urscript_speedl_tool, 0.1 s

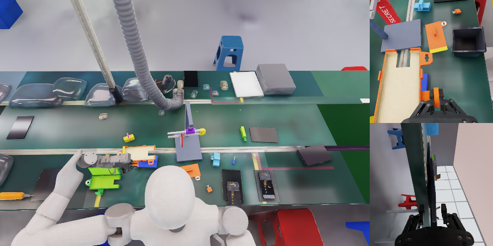R 312 1235 192, 22 1 98, 0 -100 1, 31. L -255 1021 389, 69 70 18, 9 15 -98, 8. Camera 1244, 1 84 55, 100 -2 0

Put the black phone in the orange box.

speedl(in_tool([0.004, 0.000, 0.038, 0.00, 0.00, 0.00]), a=5) # right
rq_move(155) # right
speedl(in_tool([0.000, 0.000, 0.000, 0.00, 0.00, 0.00]), a=5) # left
rq_move(255) # left
